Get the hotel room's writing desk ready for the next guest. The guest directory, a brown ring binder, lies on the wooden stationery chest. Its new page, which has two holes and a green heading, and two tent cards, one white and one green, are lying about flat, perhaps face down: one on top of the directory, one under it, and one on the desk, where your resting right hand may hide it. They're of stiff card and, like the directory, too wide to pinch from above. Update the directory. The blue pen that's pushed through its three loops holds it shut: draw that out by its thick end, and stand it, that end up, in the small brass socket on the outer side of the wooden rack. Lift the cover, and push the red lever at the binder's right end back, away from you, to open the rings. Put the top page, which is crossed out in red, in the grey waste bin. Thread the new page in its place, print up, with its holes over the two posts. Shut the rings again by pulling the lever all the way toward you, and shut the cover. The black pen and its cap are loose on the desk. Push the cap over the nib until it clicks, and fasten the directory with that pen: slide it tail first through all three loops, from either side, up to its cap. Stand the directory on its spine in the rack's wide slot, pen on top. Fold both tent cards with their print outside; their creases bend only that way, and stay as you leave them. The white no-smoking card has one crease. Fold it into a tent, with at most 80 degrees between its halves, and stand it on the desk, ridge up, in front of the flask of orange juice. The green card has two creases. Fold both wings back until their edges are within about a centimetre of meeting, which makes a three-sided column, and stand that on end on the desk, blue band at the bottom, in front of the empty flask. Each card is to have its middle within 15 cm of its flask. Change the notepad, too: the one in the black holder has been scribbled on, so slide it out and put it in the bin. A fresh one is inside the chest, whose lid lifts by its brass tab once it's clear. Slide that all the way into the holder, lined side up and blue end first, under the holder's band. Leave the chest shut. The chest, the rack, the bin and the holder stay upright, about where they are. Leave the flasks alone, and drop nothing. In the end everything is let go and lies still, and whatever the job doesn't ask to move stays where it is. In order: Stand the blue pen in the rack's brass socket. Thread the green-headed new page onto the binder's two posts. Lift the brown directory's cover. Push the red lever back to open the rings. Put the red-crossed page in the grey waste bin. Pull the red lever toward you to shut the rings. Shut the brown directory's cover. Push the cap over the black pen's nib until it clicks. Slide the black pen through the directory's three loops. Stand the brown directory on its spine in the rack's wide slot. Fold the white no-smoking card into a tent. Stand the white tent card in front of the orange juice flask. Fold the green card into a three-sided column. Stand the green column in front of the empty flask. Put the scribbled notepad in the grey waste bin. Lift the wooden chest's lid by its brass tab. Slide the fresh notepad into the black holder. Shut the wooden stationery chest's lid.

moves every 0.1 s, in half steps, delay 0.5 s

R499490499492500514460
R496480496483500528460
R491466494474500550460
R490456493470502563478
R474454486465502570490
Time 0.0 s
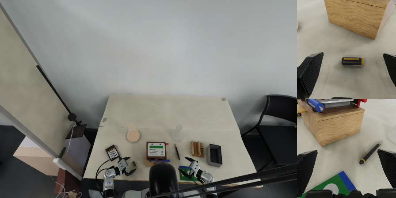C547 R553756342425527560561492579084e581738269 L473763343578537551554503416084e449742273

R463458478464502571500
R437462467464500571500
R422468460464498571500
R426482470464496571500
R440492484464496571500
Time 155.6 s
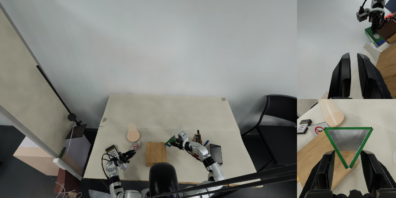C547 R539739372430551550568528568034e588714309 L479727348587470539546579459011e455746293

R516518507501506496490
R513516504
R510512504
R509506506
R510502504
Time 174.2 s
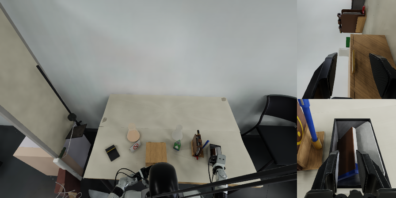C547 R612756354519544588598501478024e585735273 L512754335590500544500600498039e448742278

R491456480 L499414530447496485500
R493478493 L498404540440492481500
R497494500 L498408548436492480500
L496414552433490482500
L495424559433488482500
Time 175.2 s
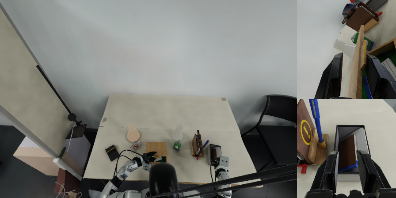C547 R611746347519544588598500479024e586732267 L513733348589515543513582444028e444735292

L490480591429482492500
L490488593429480495500
L488496589435480498500
L488502584439482499500
L486506554460486500500
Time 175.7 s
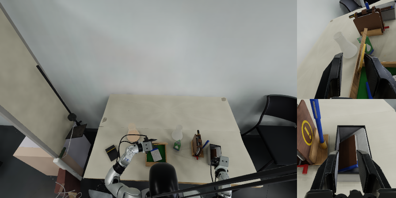C547 R610746347519544588598501479024e586732267 L513721362587528539525544414028e449728309

L486506531482490502500
L489500511497494503500
L496488507
L497486506
L497484506
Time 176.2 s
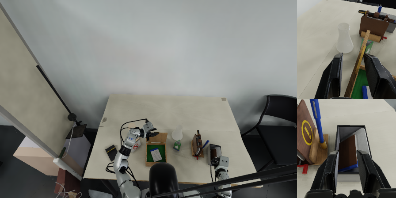C547 R610746347519544588598501479024e586732267 L514718379585542531534499406028e459715324

L499486504
L499488504
L500490503
L500492503
hold
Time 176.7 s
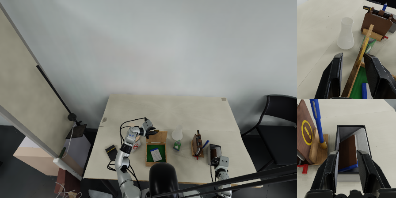C547 R610746347519544588598501479024e586732267 L512720381584545531537493407028e461713326

hold
hold
L502502510493498499500
L500504520484498499500
L499492513486498500500
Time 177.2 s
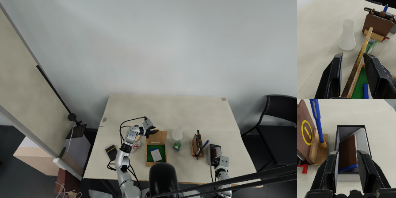C547 R610746347519544588598501479024e586732267 L512718382584545532538495408028e462712326

L496484499492498503500
L494472492
L499464493
L500478497
hold
L500510497
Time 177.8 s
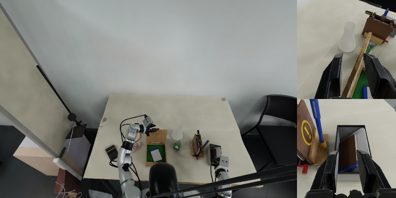C547 R610746347519544588598501479024e586732267 L512716384584545531539490409028e465708327

L500508497
L500508497
L501506499
L501504499
hold
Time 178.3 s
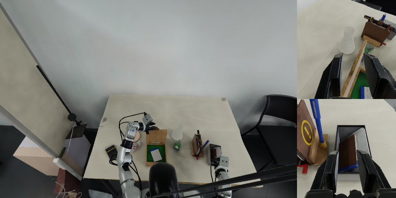C547 R610746347519544588598501479024e586732267 L512710384583545532540490409028e465704328

hold
hold
R469488512499488501500 L486506478506508514540
R438476523499476501500 L473510454514518528540
R390458538497456503500 L455518423523532548537
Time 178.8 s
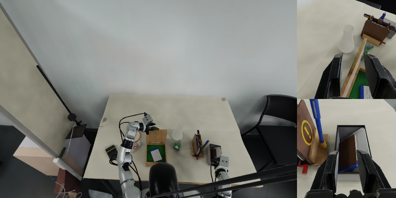C547 R610746347519544588598501479024e586732268 L512711383583546531539489409028e465704327

R365450544497446503500 L449522403529542559517
R352446551494436503500 L456532402533546566506
R352448554493434504500 L468542407532550568500
R365446567490432504500 L493558427530552566500
R379450575487434507500 L506570445528552566500
R386452579486436506500 L531586469526552565500
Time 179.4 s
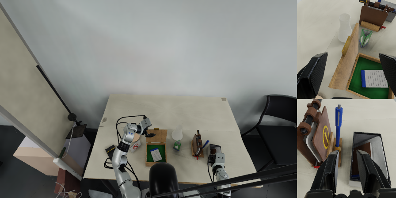C547 R600740352505544590600501495024e588729272 L505712375577559527529505405075e458704324

R389460576483436506500 L539592485529550565500
R380478559483442500500 L544592492528552563500
R375498545482450496500 L538588495528552563500
R359508527484456496500 L527574493526552562500
R357500520489460494500 L515566487525554563500e555478523
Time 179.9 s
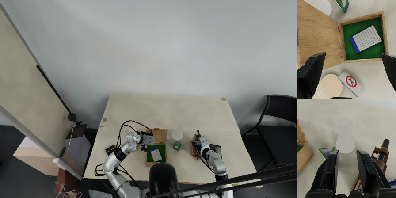C547 R569723368459544580589501545024e593718293 L502723357549585518482530406078e451702319

R355492517493460496500 L508556483523554562500e557472519
R353482519496460496500 L507554479522554563500
R383484517497468497500 L504546484516542549500
R414488514499476496500 L500532492513532538500
R459494510501488496500 L497514500509516520500
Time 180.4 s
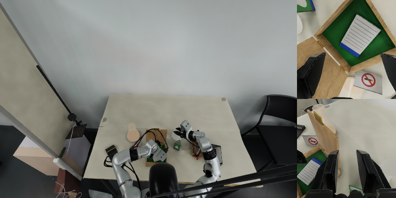C547 R538714379428546552561508579024e582707318 L511741353513596523432525432078e462701326

R480494506504494496500 L499504504506506508500e513490501
R494492503 L499498507e504490499
R492490500 L501500504
R491488497
R490488496 L503500503
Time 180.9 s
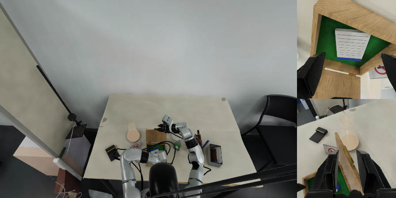C547 R511712382417548530540512591024e564702330 L513751349487593535407501463078e473698329

R491490497 L503498503
R496494499
R497496500
hold
hold
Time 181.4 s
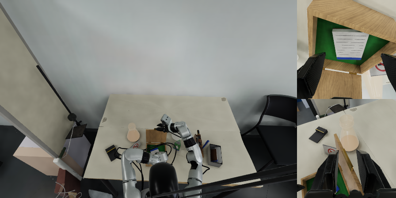C547 R511712383418548529539511591024e562701330 L512751349485592537406499465078e474696329

hold
hold
R506516500497502503500 L499514507
R511530500496502504500 L499528516501502501500
R508536497 L496538518
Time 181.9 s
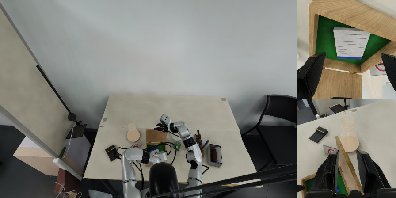C547 R510711383418549529538509592024e561701330 L512751350485592537407500464078e474696329

R503532494 L493536518504502504500
R499516496 L492532514
R497502497 L493530513
R499496499 L493520510
R499496499 L496510507
R499496499 L496504501
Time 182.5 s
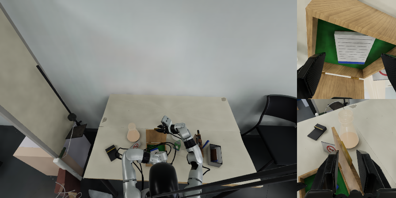C547 R512717383418549529539512591024e563704330 L513755351486592537407500464078e475699329

L496504501
L497502500
L497502500
hold
hold
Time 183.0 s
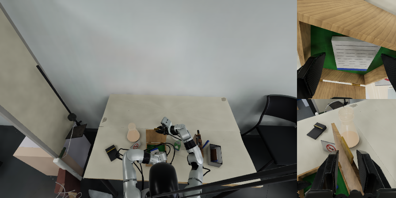C547 R511718382418549529539511591024e564706330 L512759353486591538407500464078e475701330

hold
hold
L500502500500502500470
L500504500500502500470
L500504500500500500482
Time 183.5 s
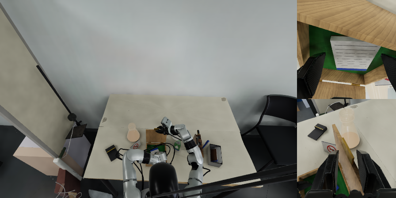C547 R511718382417548529539512591024e564706330 L512760353485591539407500464078e475701330

L500502500499500499491
L500502500499500499491
L500502500499500499491
L500492500
L500482500
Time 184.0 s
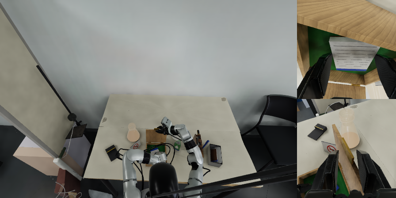C547 R511718382417548529539512591024e564706330 L512760353485591539406500465058e475701330

L499454499
L501426501
L476422505483506486490
L452432506466514475490
L431446511456516465490
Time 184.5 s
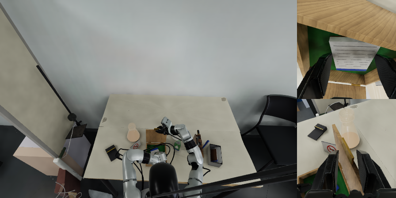C547 R511718382417548529539512591024e564706330 L512760353485591539406500465058e474701329

L435456506457524461490
L421466509463520461490
L411468514467516462490
R500500492504498499500 L390486515481508468490
R500500483508498500500 L371498517494500475490
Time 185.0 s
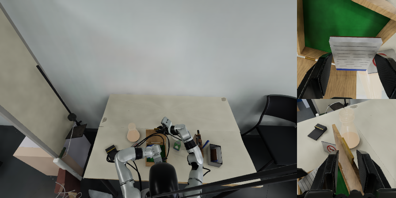C547 R511718382417548529539512591024e564706330 L504747355493596528406503466058e464695326

R499498455524494501500 L359518507510486493490
R496498429538490501500 L366532497518478507490
R493504412549486498500 L364550485526468528490
R492510411557484497500 L372562479529466539490
R492518414558482495500 L382564483530464543490
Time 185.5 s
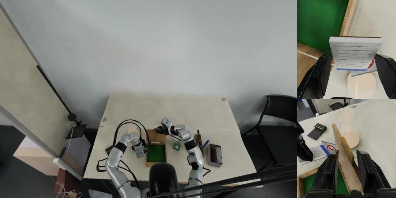C547 R512718382417548530539510592024e565707329 L482744358517598503406517471058e452698319

R492526417562482494500 L392564487532466542490
R492534422562484491500 L429556501523478528490
R492540425562486491500 L456550508514488517490
R495548434562486488500 L485528513509496506490
R495554436563486487500 L487510504506496503490e497514497
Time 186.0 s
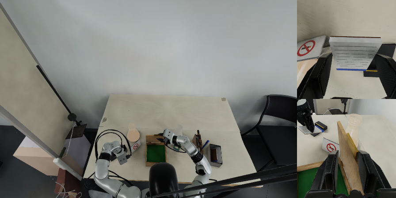C547 R512719368415536538533480592025e577719319 L450756353501599516413509452058e441701306

R495560445565486482500 L492498503e497508494
R495568448563488478500 L497492509
R497574455561488475500 L497490509
R497582458559488474500 L497492506
R498582467553488474500 L497494503
